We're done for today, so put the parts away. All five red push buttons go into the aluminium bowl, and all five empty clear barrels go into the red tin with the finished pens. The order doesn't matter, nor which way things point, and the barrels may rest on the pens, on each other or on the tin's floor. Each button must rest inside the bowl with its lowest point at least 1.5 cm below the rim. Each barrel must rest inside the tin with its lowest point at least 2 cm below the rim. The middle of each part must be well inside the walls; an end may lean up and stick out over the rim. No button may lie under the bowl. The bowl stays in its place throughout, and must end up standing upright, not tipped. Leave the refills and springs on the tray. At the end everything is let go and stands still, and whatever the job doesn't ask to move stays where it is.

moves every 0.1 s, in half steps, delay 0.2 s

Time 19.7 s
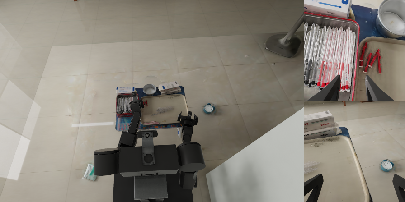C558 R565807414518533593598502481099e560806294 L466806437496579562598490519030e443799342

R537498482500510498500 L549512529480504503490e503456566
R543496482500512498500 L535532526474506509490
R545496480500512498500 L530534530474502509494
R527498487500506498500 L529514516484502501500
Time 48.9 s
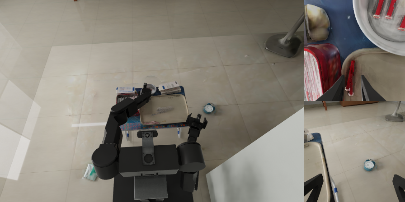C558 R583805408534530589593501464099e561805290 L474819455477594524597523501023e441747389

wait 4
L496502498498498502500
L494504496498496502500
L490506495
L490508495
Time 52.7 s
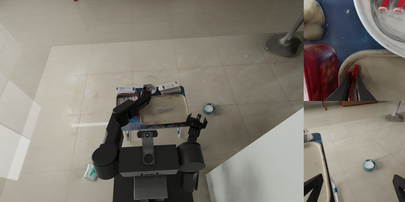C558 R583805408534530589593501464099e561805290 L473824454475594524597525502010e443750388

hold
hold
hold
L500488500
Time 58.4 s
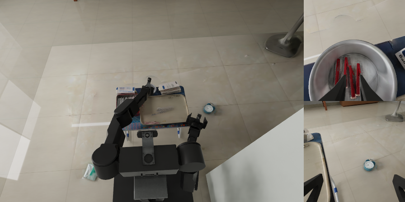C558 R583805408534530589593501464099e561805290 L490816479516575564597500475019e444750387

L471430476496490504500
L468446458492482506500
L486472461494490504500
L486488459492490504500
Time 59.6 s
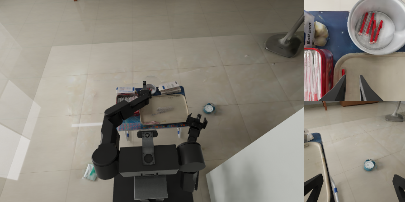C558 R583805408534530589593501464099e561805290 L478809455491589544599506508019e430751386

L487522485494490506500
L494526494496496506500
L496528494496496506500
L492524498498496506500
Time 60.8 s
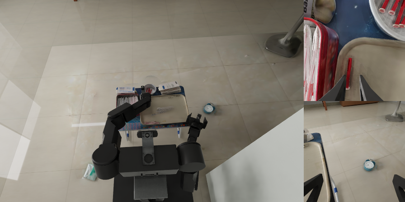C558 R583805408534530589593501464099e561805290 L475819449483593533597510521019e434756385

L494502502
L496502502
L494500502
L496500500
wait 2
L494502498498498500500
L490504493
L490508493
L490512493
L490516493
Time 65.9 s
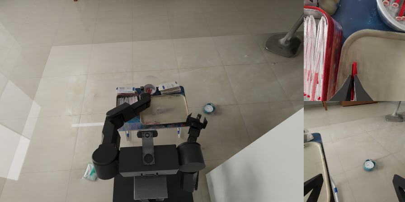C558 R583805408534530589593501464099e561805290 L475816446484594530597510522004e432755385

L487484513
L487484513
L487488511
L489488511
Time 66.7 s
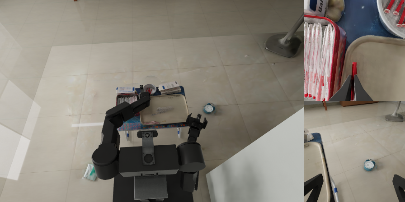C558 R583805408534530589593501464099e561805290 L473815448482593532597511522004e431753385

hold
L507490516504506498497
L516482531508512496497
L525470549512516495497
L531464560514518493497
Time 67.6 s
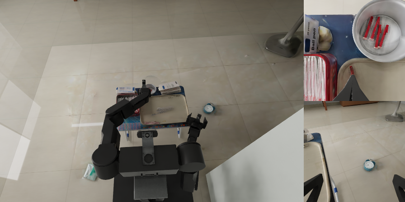C558 R583805408534530589593501464099e561805290 L478808460491589545600508506000e432750387

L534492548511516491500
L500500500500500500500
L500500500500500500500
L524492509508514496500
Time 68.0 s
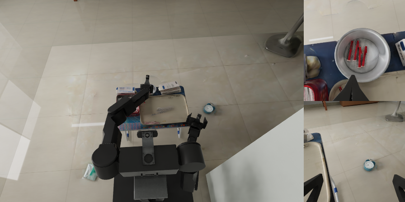C558 R583805408534530589593501464099e561805290 L483804469499585553600505495000e436747388

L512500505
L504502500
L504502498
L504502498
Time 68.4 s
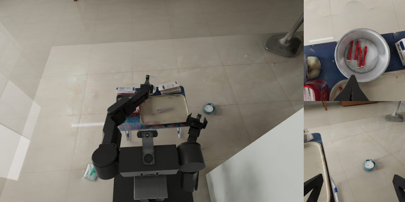C558 R583805408534530589593501464099e561805290 L484803470501584555599505491000e435747388

L506502498
L499508488494492498514
L491514478492484496508
L490522459488476493511
L491530445484470491500
L493546438482470491511
L491548439482468491508
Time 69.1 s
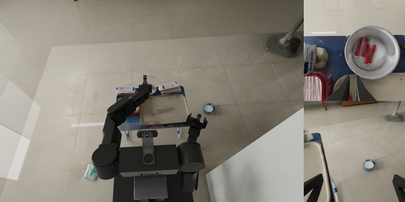C558 R583805408534530589593501464099e561805290 L480803467493586551600503508010e435748388

L495546450482468491509
L502542460484472491506
L512534469488482491500
L511538477490490493500
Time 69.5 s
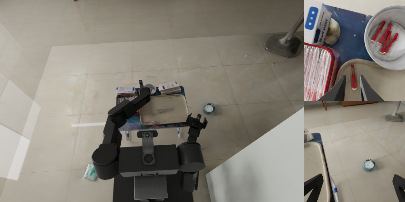C558 R583805408534530589593501464099e561805290 L475809458486590540595501532022e435752386

L505540484492492496500
L507538486492494498500
L511536485492496498500
L509532486494496498500
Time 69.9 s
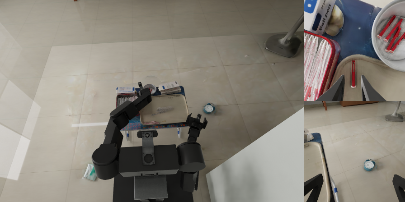C558 R583805408534530589593501464099e561805290 L475813456485592536592500539023e438755385

L509534484494496498500
L509534484494496496500
L511530485494498496500
L511524485494498498500
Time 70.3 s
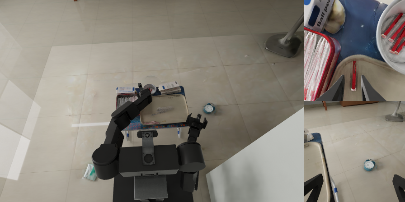C558 R583805408534530589593501464099e561805290 L475816456484592535591500542023e440756385

L509518486
L511516487
L511514489
L511514489
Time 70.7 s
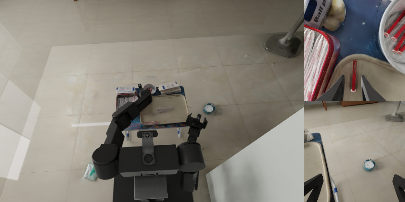C558 R583805408534530589593501464099e561805290 L475818455484593533590500543023e441757385

L509512490
L506508494
hold
hold
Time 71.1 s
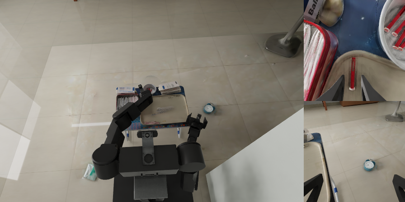C558 R583805408534530589593501464099e561805290 L476819454484593532590500543023e441757384

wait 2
L500510498500506500500
L500518498500512500500
L496526496500508500500
L490526499
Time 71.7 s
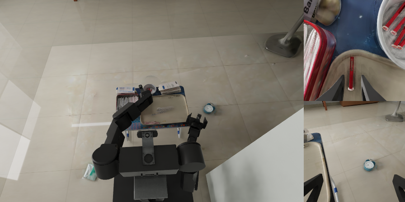C558 R583805408534530589593501464099e561805290 L477821454486594532591500540023e442758384

L488522499
L488518501
L492510502
L496506500
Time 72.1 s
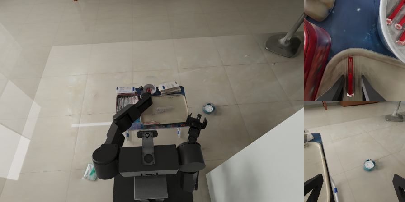C558 R583805408534530589593501464099e561805290 L477825454487593533592500538023e442760383

L498504500500500502492
L498504500500500502492
L498504500500502502487
L496504498500502500493
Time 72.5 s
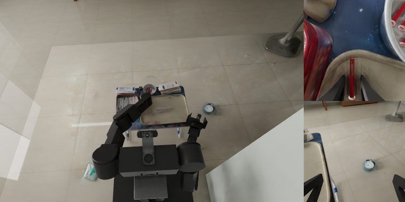C558 R583805408534530589593501464099e561805290 L477825454486593533592500539019e442760383

L496504498500500500489
L496504498500500502493
L496488498
L496472498
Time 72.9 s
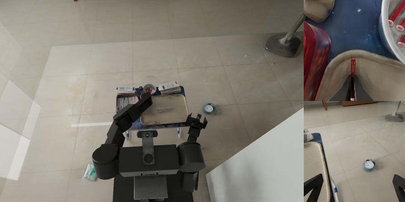C558 R583805408534530589593501464099e561805290 L477825454487593534592500538004e442760383

L500442502
L493414514
L491422526510504503497
L494442530512504503497
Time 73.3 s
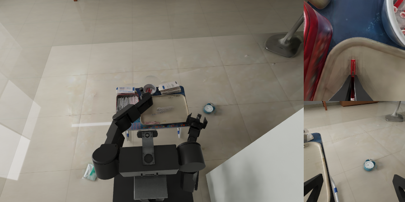C558 R583805408534530589593501464099e561805290 L478823450487595528592501539004e441760383

L495474516506502502497
L493482512
L491484512
L491484512
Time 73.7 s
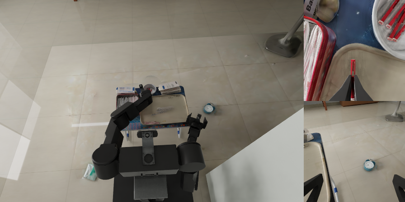C558 R583805408534530589593501464099e561805290 L478817452487594531593500538004e439756385

L493486510
L495486510
L498490508
L498494504
hold
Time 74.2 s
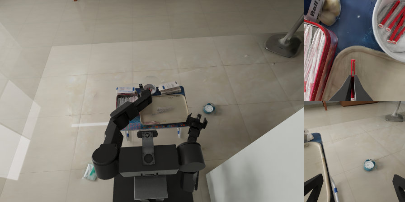C558 R583805408534530589593501464099e561805290 L477815453487594532593500538004e438756385

hold
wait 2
L507490512504506500497
L515482525508514500497
L522466543512522501497
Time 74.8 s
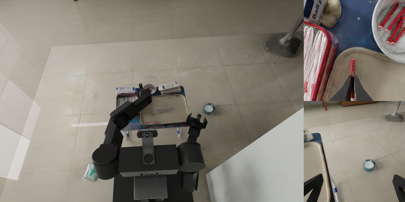C558 R583805408534530589593501464099e561805290 L477815454487594533593500537004e438755385

L529458554516528501497
L527460557518530501497
L527468555516530503497
L523486549516530503497
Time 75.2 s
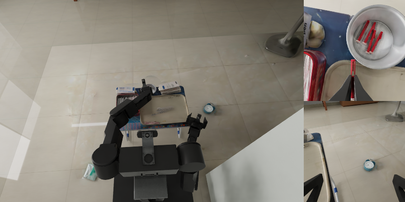C558 R583805408534530589593501464099e561805290 L482808463495590544598497519004e438751387

L526498547516530503497
L524526535514528501497
L517540529512524501497
L507538512506514502497
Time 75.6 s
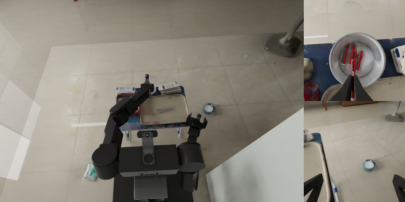C558 R583805408534530589593501464099e561805290 L487804473506583556600497494004e439748388

L502542504502508502497
L510542499502510500497
L510548495500508500497
L509546490
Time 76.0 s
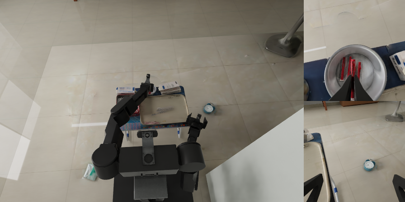C558 R583805408534530589593501464099e561805290 L488807479512578561598499482004e440748388

L509544488496502502497
L513538489498504500497
L513538489498506500497
L511542487498506500497
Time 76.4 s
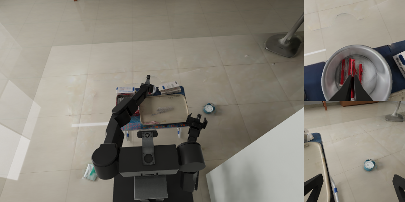C558 R583805408534530589593501464099e561805290 L488811480514577562598500478004e442749388

L509542488
L509538486496502500497
L513530487
L511524487
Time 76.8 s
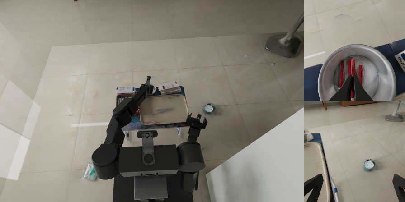C558 R583805408534530589593501464099e561805290 L488814480516576563597500475004e444749388

L511524485496500500517
L513522485498502500517
L513522485498502500513
L513518487
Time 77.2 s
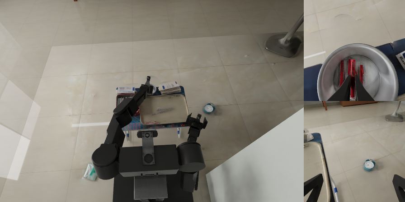C558 R583805408534530589593501464099e561805290 L488815480516576563597500475012e444750388

L512506495
L508498498
hold
L494500502
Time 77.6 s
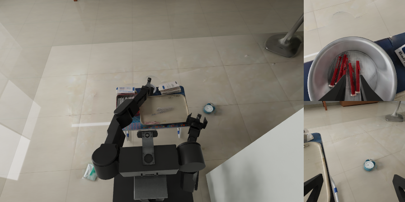C558 R583805408534530589593501464099e561805290 L489817478516577562597500474019e445751387

L494500502
L496500502
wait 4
L500476500
L498454500
L505428490500508498500
L505416482500512500500
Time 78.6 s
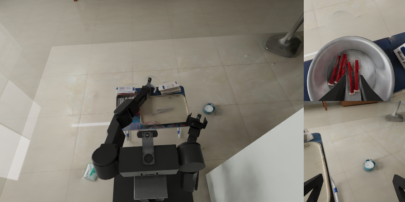C558 R583805408534530589593501464099e561805290 L490816477516578561597500475019e443751387

L510424466502524504500
L521446445500534506500
L519474451498526504500
L517488449496526506505
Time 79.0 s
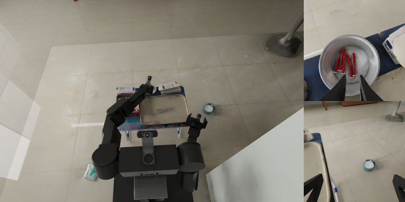C558 R583805408534530589593501464099e561805290 L490806471520580556594501466019e432749387

L517496437493532510505
L508494454498524506500
L507496452496524506500e470508490
L513502439492530508500e470508490
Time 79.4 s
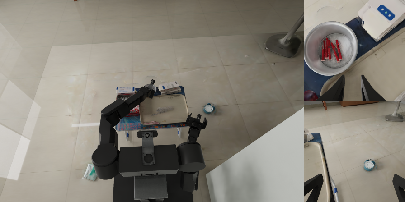C558 R583805408534530589593501464099e561805290 L493805460526583549585504448023e425749386

L511502450494520502500
L509504448494522504500
L510508432490530507500
L507506446492522506500
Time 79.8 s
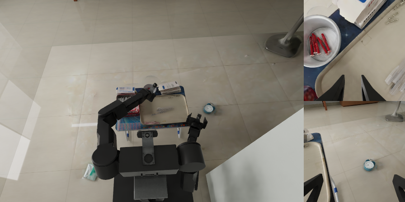C558 R583805408534530589593501464099e561805290 L496805451530586541575506434023e420749385

L509504448492522506506
L511506435490530507506
L507502450494522506500
L505502452494522506500
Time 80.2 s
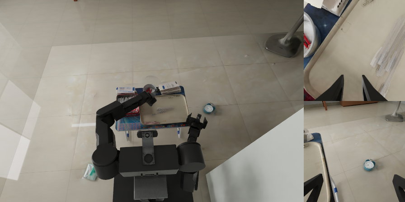C558 R583805408534530589593501464099e561805290 L498807439531590530561505421027e418749384

L507506442492530508500e492504496
L504502458494522506500e492504496
L506504470494518504500
L502516466492524506500
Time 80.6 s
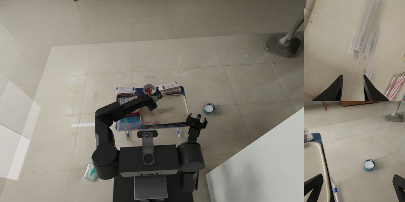C558 R583805408534530589593501464099e561805290 L500808428531593519545504411028e416749384

L501516472494520506500
L499522486496512506500
L498520496496506502500
L502520500498504502500
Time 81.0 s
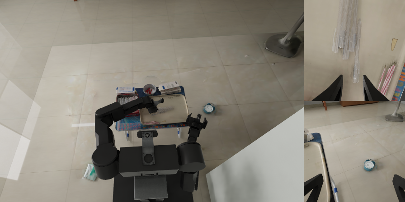C558 R583805408534530589593501464099e561805290 L500811422530595512531502405028e417749384

L506518498
L508518494496504502500
L504518496496504502500
L504520496498504502500
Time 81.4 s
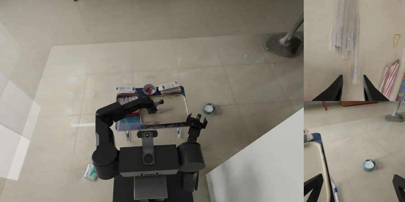C558 R583805408534530589593501464099e561805290 L500814422529595510528501404028e418749384

L504518496
L504514494
L504508496
L504504496
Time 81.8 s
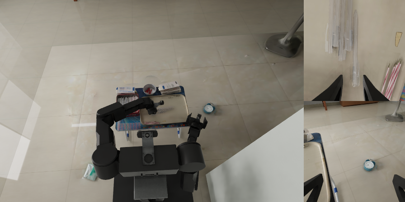C558 R583805408534530589593501464099e561805290 L500817422529595508526501404028e419749384

L504504496
L504504498
L504504496
L504504498
L502502498
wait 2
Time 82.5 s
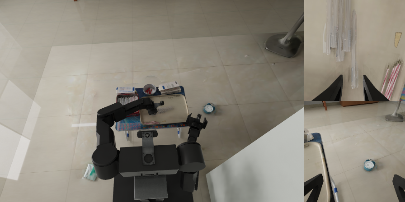C558 R583805408534530589593501464099e561805290 L500817422529595508526500403028e419750384

hold
L500514496
L498526494498502500500
L496536492
L496536498
L498526502
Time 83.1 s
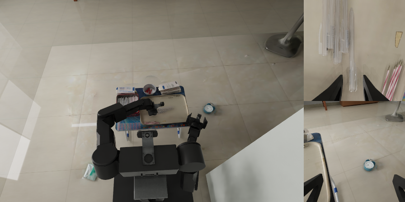C558 R583805408534530589593501464099e561805290 L500820421529595507525500403028e420751384

L500520502
L500512500
L498506500
L498502500500500500495
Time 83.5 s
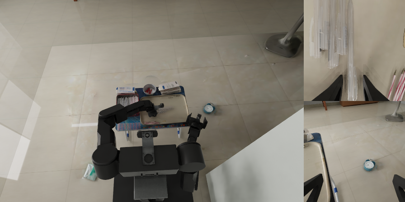C558 R583805408534530589593501464099e561805290 L500825421529596507525499403028e421753383

L500500502500500500495
L500502502500500500490
L500502502500498500491
L500502500500500500490
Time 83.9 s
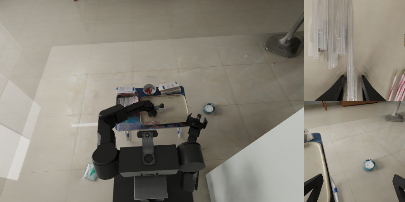C558 R583805408534530589593501464099e561805290 L500826421529596507525499403022e421753383

L502502494500502500492
L500502496500500500493
L502502496500500500494
L500486496500500500495
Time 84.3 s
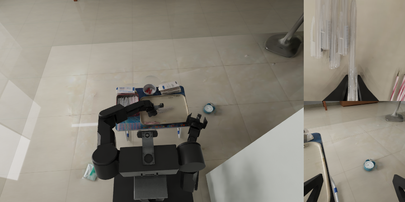C558 R583805408534530589593501464099e561805290 L500826421529595507526500403012e421753383

L500470496500500500495
L502442500500500498505
L500416508
L495428520504498496500
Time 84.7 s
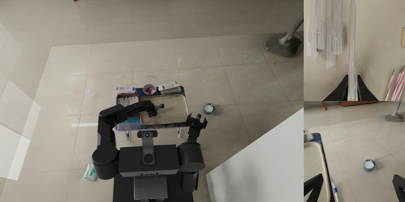C558 R583805408534530589593501464099e561805290 L501825419527596506524499403012e421753384

L493448528506498494500e482486501
L493476516e488498497
L493482514
L491492510
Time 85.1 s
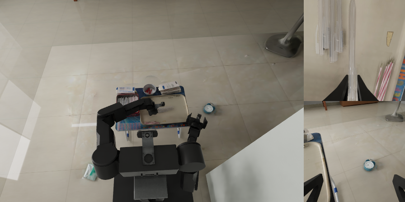C558 R583805408534530589593501464099e561805290 L501816419528596506524499403012e419750384

L489492509
L492492508
L496492506
L502494504
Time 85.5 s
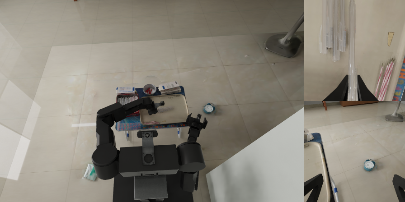C558 R583805408534530589593501464099e561805290 L500815420529596506524499403012e419750384

L502496504
L502496502
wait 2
L488482503500496500500
L476466505500492500500
L452462507500488500500
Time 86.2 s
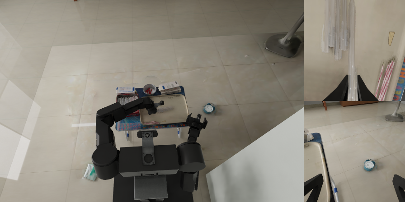C558 R583805408534530589593501464099e561805290 L500815420529595506525499403012e417750384

L435462513502486500500
L429466514502484498500
L429470512500484498500
L429474510500484498500
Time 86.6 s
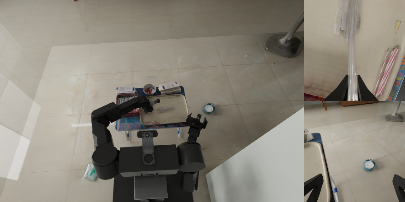C558 R583805408534530589593501464099e561805290 L490810422527596510534500406012e409748381

L429476510500484498500
L427476510500484500500
L427478512500484500500
L429476512500484498500
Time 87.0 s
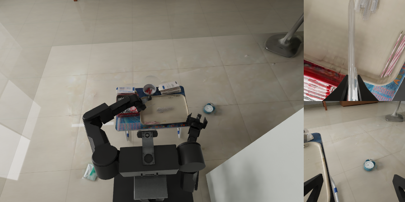C558 R583805408534530589593501464099e561805290 L476806424526596513544500410012e398746376

L427476514500482498500
L425476514500482498500
L427478512500484500500
L429492512500484500500
